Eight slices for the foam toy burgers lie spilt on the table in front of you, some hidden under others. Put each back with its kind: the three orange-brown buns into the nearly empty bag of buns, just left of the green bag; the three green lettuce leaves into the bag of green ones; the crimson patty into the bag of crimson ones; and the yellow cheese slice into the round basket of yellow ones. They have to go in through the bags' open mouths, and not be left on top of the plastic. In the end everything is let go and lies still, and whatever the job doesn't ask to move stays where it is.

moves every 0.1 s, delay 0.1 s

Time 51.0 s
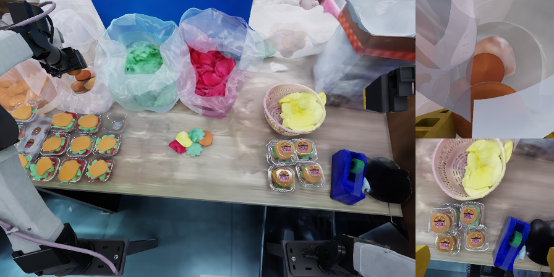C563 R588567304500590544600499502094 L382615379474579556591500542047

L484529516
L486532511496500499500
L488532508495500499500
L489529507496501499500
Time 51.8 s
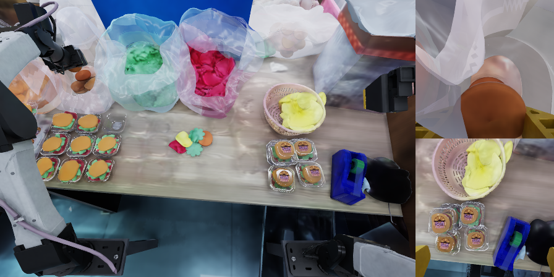C563 R588567304500590544600499502094 L377619387473578557590500543047

L491528504496500499500
L492527501496500499500
L493525499496500499500
L494524498496501499515
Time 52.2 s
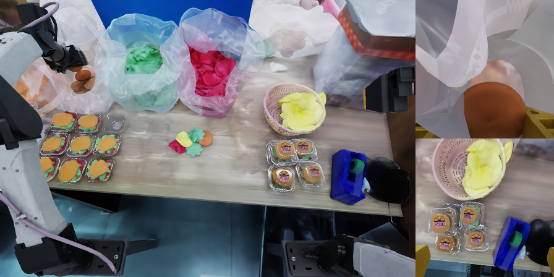C563 R588567304500590544600499502094 L376620389473578556590500543047

L494523498496501499515
L494524498496501499509
L494524498496500499500
L496522498497500499500
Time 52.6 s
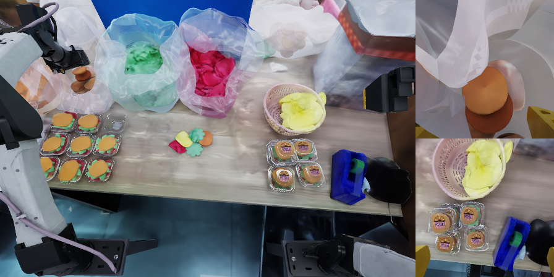C563 R588567304500590544600499502094 L376622389473578556590500543062

L498514499
L500505500
L500503499
L500504498
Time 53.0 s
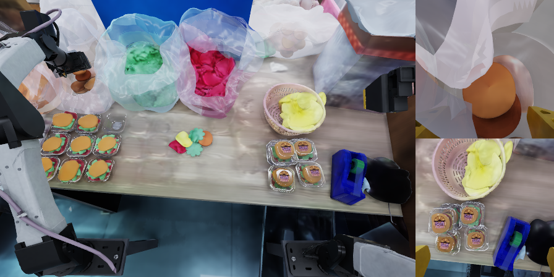C563 R588567304500590544600499502094 L375625389474580555590500543062

L500504498
L500504497
L500502498
hold
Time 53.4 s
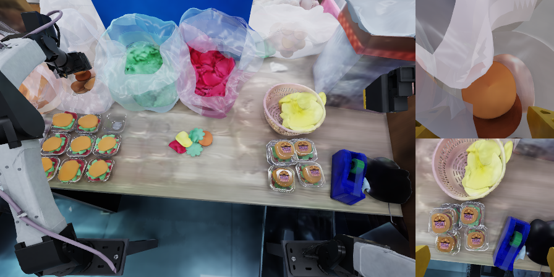C563 R588567304500590544600499502094 L375626388474580555590500543062

hold
hold
hold
hold
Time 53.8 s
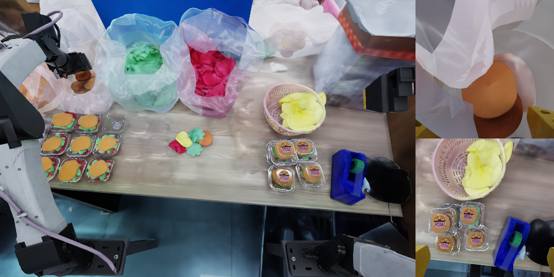C563 R588567304500590544600499502094 L375626388474580554590501543062

hold
L506491489
L512482478
L517468472
L519448476506500502500
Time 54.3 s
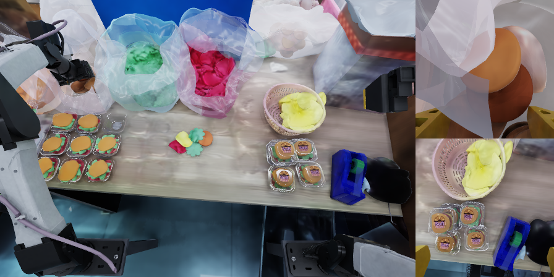C563 R588567304500590544600499502094 L377631382475584549590502543062

L519441477507500502500
L522445477507500502500
L525452476506500502500
L526456475505500502500
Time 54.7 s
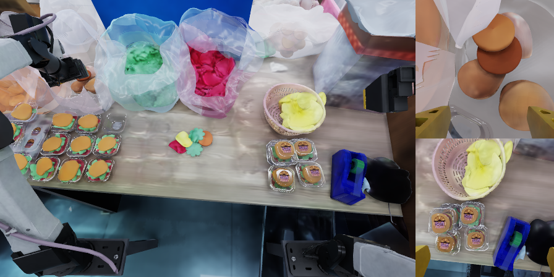C563 R588567304500590544600499502094 L381620371475583550590501543062

L528461474504502502500
L529464473503505503500
L531471473501512505500
L533476474499518506500
